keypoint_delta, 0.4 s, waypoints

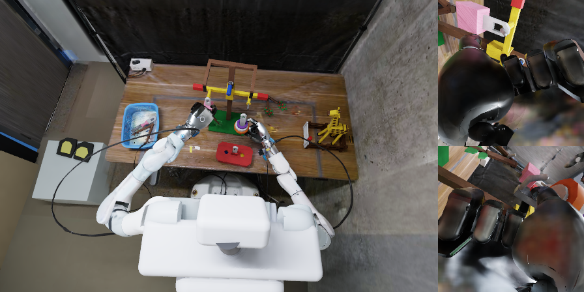R 109 1017 503, -98 -10 17, -16 -5 -99, 11, tips -23 -151 235, -24 -169 236, -7 -144 142, 13 -145 137, 32 -150 128. L -60 911 530, 2 65 76, 62 -61 50, 42, tips -36 143 233, -37 196 234, -12 152 144, 5 158 133, 24 163 123. Camera 1254, 0 93 36, 100 0 0

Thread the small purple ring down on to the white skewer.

R522520546495498476501499496t500500500i500500500 L519505494506470512510472530
